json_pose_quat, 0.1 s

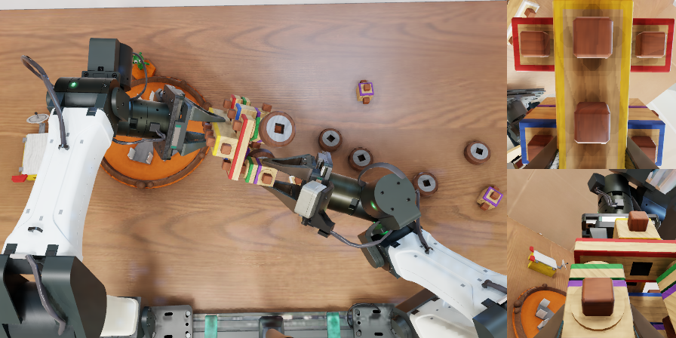R 229 13 264, 27 96 11, 73 -28 63, 31. L 307 93 258, 7 -87 -49, 74 -28 61, 31. Camera 23 33 887, 32 0 -95, -1 -100 0
{"right": {"position": [0.229, 0.013, 0.264], "rotation": [0.225, -0.366, -0.558, -0.710], "gripper": 0.031}, "left": {"position": [0.307, 0.093, 0.258], "rotation": [0.474, 0.780, 0.370, -0.177], "gripper": 0.031}}

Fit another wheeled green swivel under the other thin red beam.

{"right": {"position": [0.229, 0.016, 0.266], "rotation": [0.227, -0.362, -0.558, -0.711], "gripper": 0.000}, "left": {"gripper": 0.000}}
